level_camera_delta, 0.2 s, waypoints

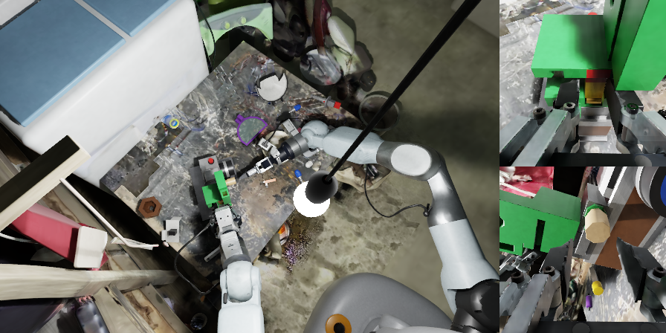R -27 1008 311, -86 8 -51, -8 95 29, 37. L -95 967 222, -26 54 80, 96 1 29, 21. Camera 1099, 0 94 33, 100 0 0

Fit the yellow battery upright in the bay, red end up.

R500500500501500500501 L505493492501501500500
